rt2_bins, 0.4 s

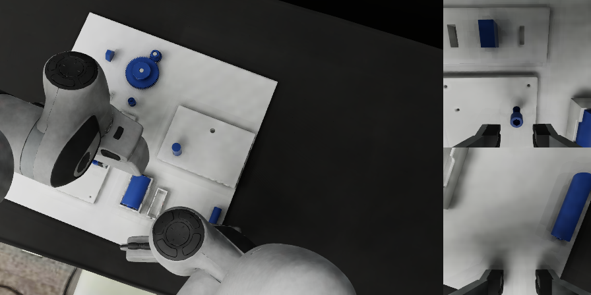R 303 12 17, -4 -1 -100, 26 -96 0, 27. L 414 219 56, -24 2 -97, -9 -100 0, 27. Camera 268 -56 1109, 21 6 -98, 28 -96 0

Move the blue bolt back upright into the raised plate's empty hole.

0 128 128 128 128 128 128 162 128 128 117 128 128 128 159
